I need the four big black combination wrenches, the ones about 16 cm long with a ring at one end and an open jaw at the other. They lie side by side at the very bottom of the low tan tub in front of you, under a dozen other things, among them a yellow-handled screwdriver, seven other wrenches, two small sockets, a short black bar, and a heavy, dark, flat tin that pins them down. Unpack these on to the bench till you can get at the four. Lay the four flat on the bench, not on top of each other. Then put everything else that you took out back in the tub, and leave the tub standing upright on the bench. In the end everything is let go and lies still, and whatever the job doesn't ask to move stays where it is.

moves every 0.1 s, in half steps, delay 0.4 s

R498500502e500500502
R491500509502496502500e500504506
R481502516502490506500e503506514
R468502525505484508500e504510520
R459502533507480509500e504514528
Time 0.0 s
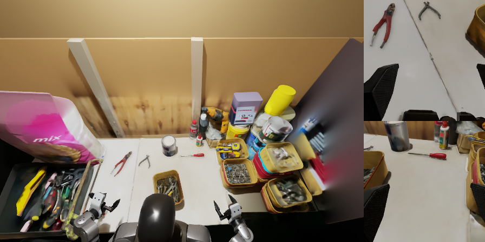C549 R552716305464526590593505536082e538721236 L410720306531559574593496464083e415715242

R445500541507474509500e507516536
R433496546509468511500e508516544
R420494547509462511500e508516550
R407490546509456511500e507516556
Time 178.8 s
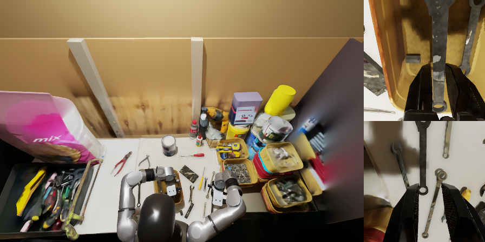C549 R550738311499598482402502521021e555671287 L485741328498600500403498478013e444677312

hold
hold
L490494503
L478490504
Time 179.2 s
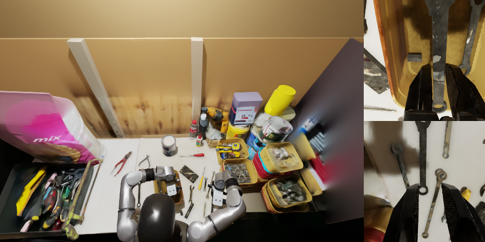C549 R550738311499598482402502521021e555671287 L486740328498600500403499478013e444676311

L472486504500502500490
L480492498
L478496500498506502490
L472500500498506502490
L466500505
L462502505
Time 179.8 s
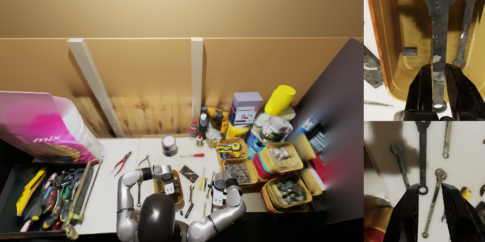C549 R550738311499598482402502521021e555671287 L482738330499600501403499476013e441675311

L464502503500506502490
L464504501500506502490
L468504501498506502490
L466506501498506502490
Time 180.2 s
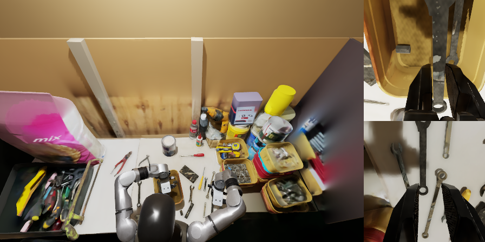C549 R550738311499598482402502521021e555671287 L478737330499600500402499478013e437674310

L464508501
L462508503
L464508503498504502490
L464508503
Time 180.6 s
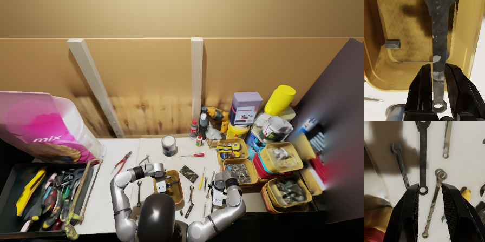C549 R550738311499598482402502521021e555671287 L472736331499600500402499481013e433674308

L462508503
L462508501498504502490
L474508500
L474512500
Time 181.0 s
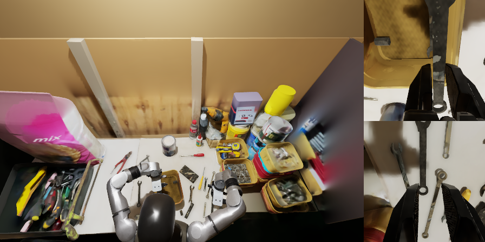C549 R550738311499598482402502521021e555671287 L466736332499600500402499482013e430674307

L470514500
L464516501498502502490
L462514503
L462514503498504502490
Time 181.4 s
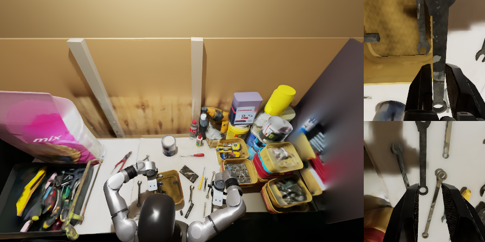C549 R550738311499598482402502521021e555671287 L461736333499600501401499484013e427674306

L462514503
L466516501498504502490
L468520501
L470524500496504504490
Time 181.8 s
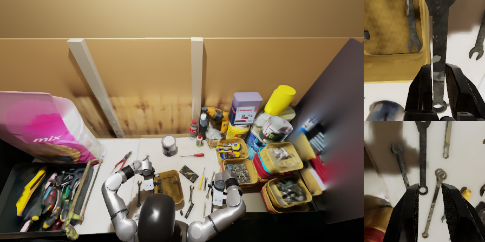C549 R550738311499598482402502521021e555671287 L456737334499600501401499484013e425675305

L468528501
L468528501498504502490
L470530498
L476522498
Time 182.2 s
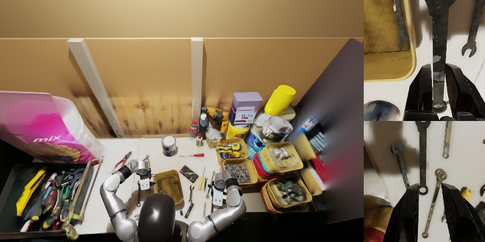C549 R550738311499598482402502521021e555671287 L451739335499600501401499486013e423676304

L482524499
L486530499498502502490
L486538497
L488538497498504502490
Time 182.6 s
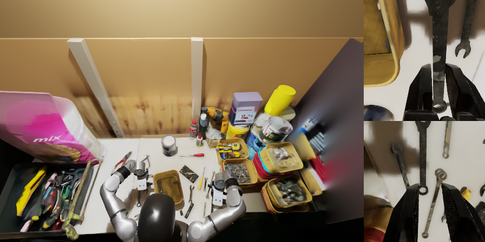C549 R550738311499598482402502521021e555671287 L447743336499600501401499488013e422678304

L488536499
L490528499
L494530498498504502490
L496534496
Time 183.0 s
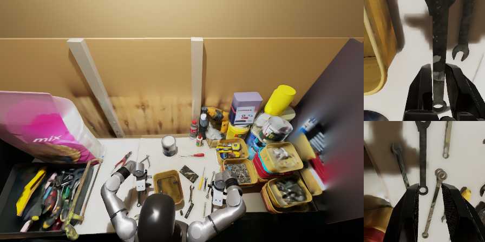C549 R550738311499598482402502521021e555671287 L444747336499600500401499488013e422680304

L496538496
L494538496
L496540498
L496532498
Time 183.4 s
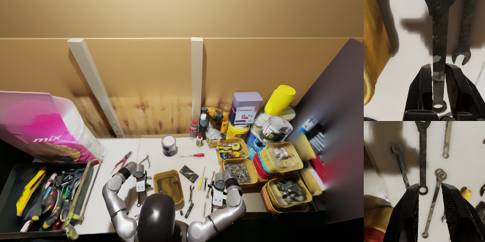C549 R550738311499598482402502521021e555671287 L444753336499600500400499490013e423683305

L494532498
L494534496
L494534495
L492526495
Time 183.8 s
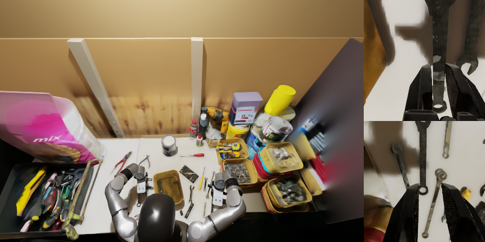C549 R550738311499598482402502521021e555671287 L444758336499600500400499491013e425687306

L490518495
L491514493
L491510493
L493510493498500504514
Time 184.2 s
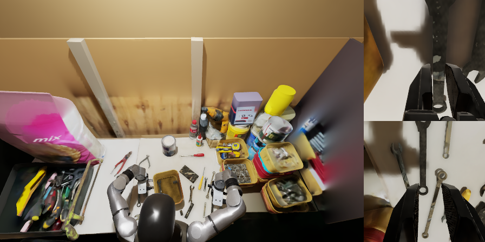C549 R550738311499598482402502521021e555671287 L444762336500600500400500490013e426689307

L493510491496500504509
L493510491496502504506
L495508490
L496504494
